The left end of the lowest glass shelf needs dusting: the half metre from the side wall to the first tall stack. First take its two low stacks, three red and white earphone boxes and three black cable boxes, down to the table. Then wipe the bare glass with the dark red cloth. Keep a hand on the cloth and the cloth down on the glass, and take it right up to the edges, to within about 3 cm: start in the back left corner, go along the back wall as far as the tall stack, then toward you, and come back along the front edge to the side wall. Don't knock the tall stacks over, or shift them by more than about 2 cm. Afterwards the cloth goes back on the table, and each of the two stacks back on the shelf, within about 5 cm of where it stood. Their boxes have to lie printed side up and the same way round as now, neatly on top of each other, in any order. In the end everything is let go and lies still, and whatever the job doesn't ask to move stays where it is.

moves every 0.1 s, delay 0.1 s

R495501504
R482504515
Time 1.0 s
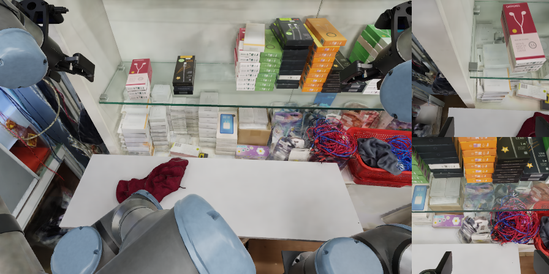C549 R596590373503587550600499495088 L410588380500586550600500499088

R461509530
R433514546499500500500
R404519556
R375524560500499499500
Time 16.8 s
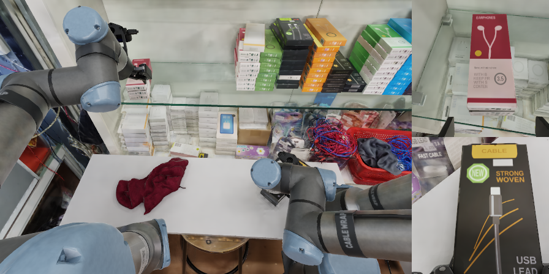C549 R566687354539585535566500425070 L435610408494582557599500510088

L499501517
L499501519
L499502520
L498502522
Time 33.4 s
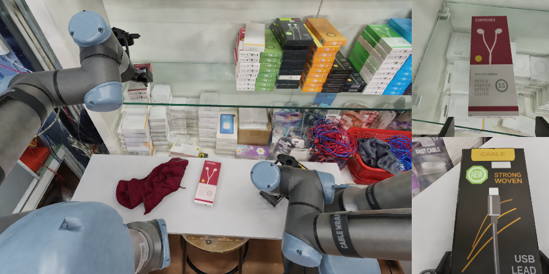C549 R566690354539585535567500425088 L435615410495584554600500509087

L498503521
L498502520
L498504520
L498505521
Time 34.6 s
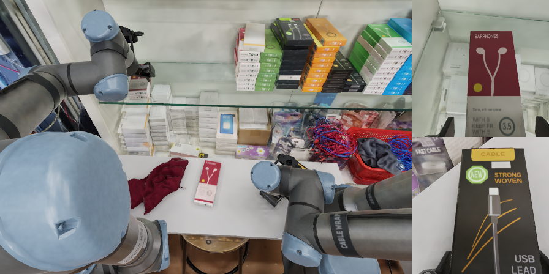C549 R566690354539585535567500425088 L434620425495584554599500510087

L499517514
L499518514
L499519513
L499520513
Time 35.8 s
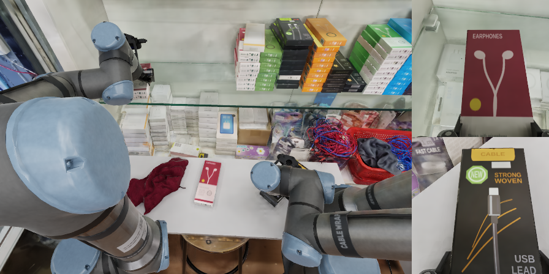C549 R566690354539585535567500425088 L433628431495584555599500510065

L500502499499500500460
L500501499
L500501499
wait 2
L501492491
L502483482
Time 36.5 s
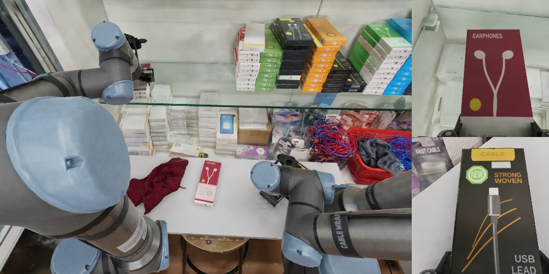C549 R566690354539585535567500425088 L433628431495584554599500510065

L503477474
L503473469
L502479474
L502486482
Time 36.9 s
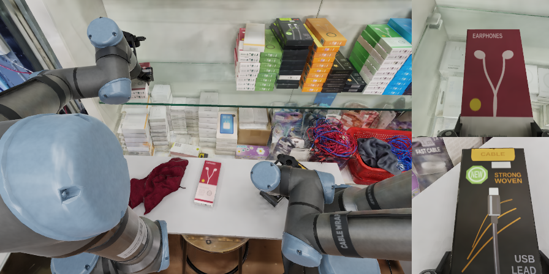C549 R566690354539585535567500425088 L434623425495584554599500510065

L501492489
L500496494
L500498497
L500499498
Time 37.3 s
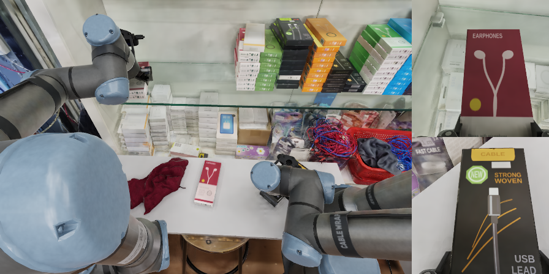C549 R566690354539585535567500425088 L434621423495584554599500510065

hold
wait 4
L509498492
L531494469500502500490
L559489435500505500490
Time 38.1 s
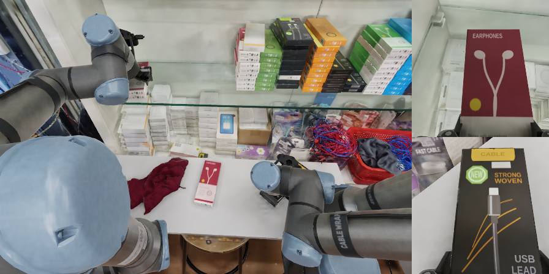C549 R566690354539585535567500425088 L435620421495584554599500510065

L584488396500508500490
L572490407500507500490
L576495383500509500490
L552499411500507500490
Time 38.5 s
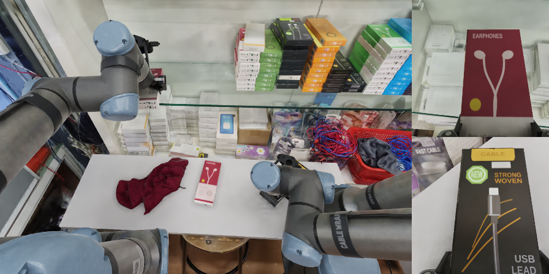C549 R566690354539585535567500425088 L451618403497584554600500505065

L553505392500508500490
L547511382500509500490
L535511404500507500490
L528514407500507500490
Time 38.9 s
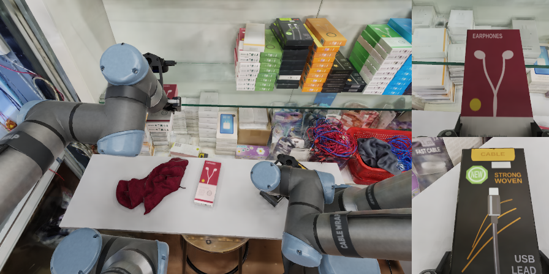C549 R566690354539585535567500425088 L465618377501584554600500498065

L518513428500506500490
L512510449500504500490
L507507468
L503504483
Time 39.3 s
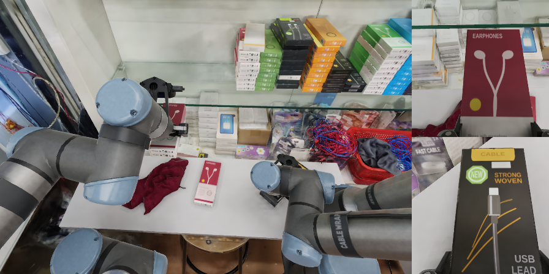C549 R566690354539585535567500425088 L471621358504584554600500493065

L501502492
L500501496
hold
hold
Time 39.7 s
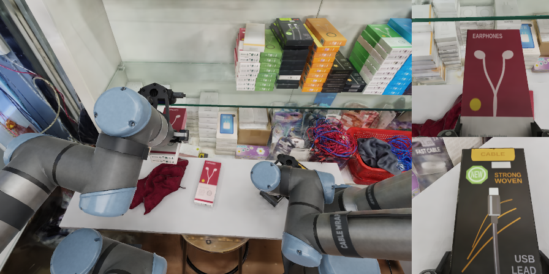C549 R566690354539585535567500425088 L471622356504584554600500492065

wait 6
L502501503
L506507507
L511515513500501500490
L518527519500502500490
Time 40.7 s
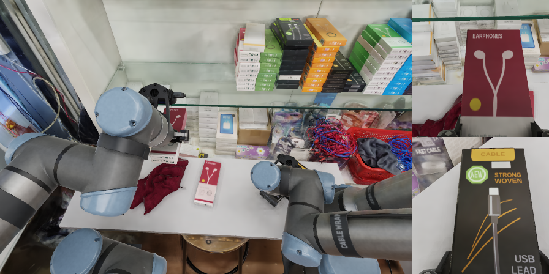C549 R566690354539585535567500425088 L472622357504584554600500493065

L525541524
L531553527500503500490
L536565526500504500490
L540575522500504500490
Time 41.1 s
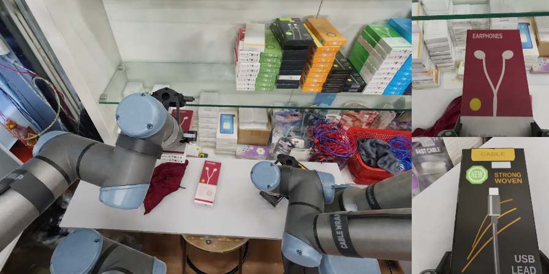C549 R566690354539585535567500425088 L478632363505584554600500490065

L541582515500505500490
L541587506500505500490
L539589497500505500490
L535588488500505500490
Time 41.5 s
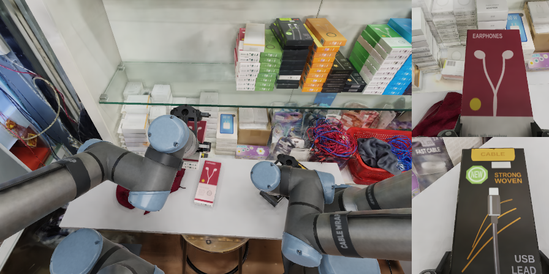C549 R566690354539585535567500425088 L486649367507584554599500487065

L530584480500504500490
L525577474500504500490
L519568471500504500490
L514557471500503500490
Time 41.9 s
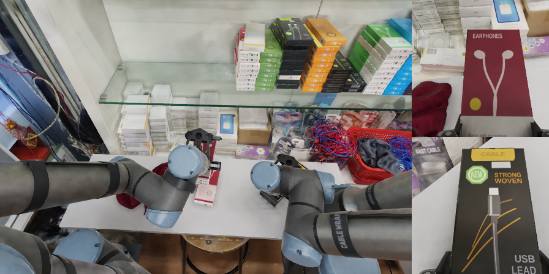C549 R566690354539585535567500425088 L494670364509584554599500483065

L509545474
L506532480
L503520486
L501511491
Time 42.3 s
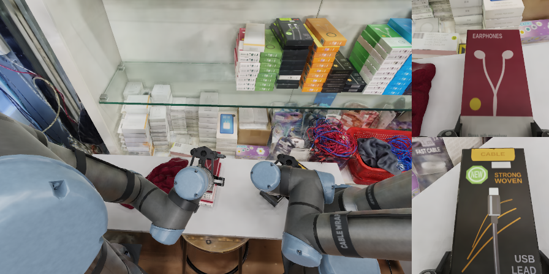C549 R566690354539585535567500425088 L497681358510584553598500481065

L500506495
L500503497
L500502498
L500501498
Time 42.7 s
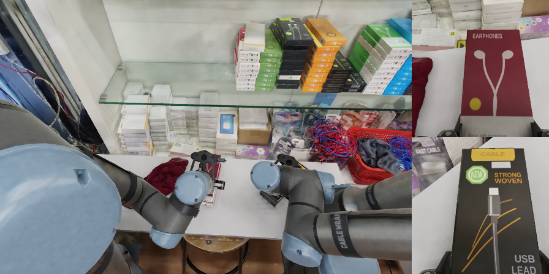C549 R566690354539585535567500425088 L497683357510584553598500481065

hold
hold
hold
hold
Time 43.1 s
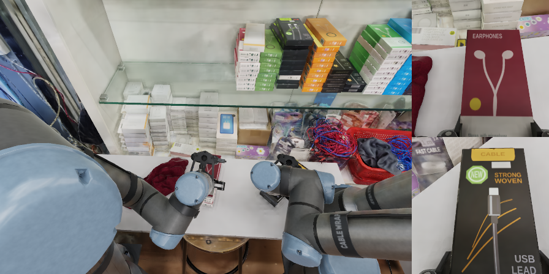C549 R566690354539585535567500425088 L497684357510584553598500481065

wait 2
L500505501
L500512501
L500512501500501500522
L500510500500501500522
L500506500500501500522
L500503500500501500522
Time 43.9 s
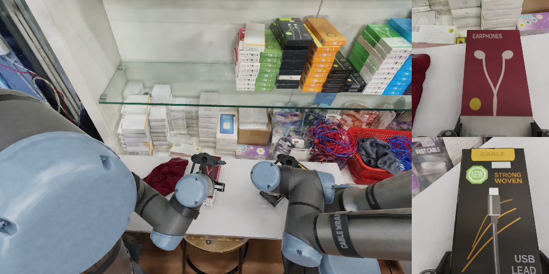C549 R566690354539585535567500425088 L497686357511584553598500481066

L500502500500500500521
L500501500500500500506
hold
hold
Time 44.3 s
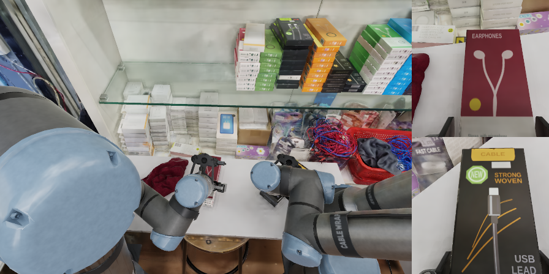C549 R566690354539585535567500425088 L497686357511584553598500480087

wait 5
L499486497
L498473494
L495464493500496500500
L493460494501492500500
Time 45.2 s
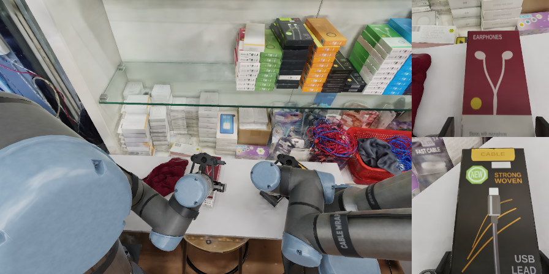C549 R566690354539585535567500425088 L497683356511584553598500481087

L488464498501485500500
L484470501502479501500
L480474504502473501500
L478477506502470501500
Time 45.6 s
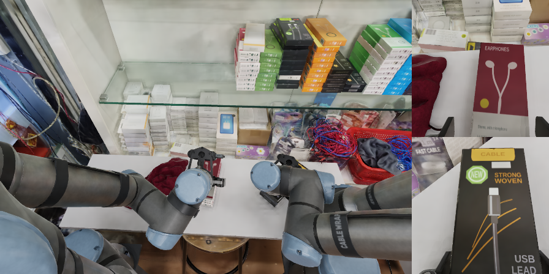C549 R566690354539585535567500425088 L494675355503584555600501494087

L477478507502468501500
L477479507503467500500
L477479507503467500500
L476479507503467501500
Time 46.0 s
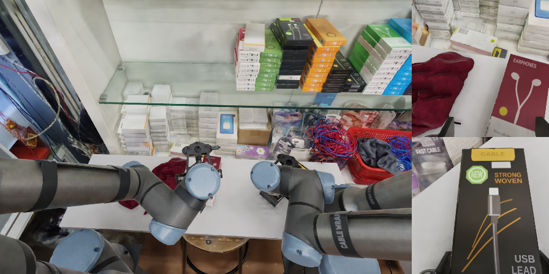C549 R566690354539585535567500425088 L488670357487583555598501521087

L476479507503467501500
L476479507503467501500
L476480507503467501500
L476480507503467501500
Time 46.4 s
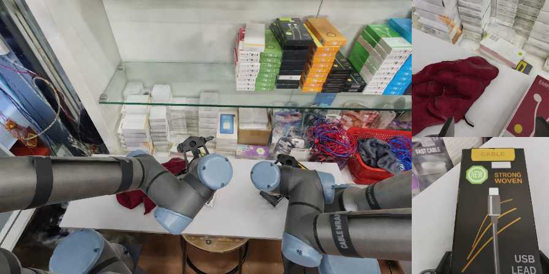C549 R566690354539585535567500425088 L483666358474582551590501544087

L477480507503467501500
L477480507502466501500
L478481506502466501500
L479483506502466502500
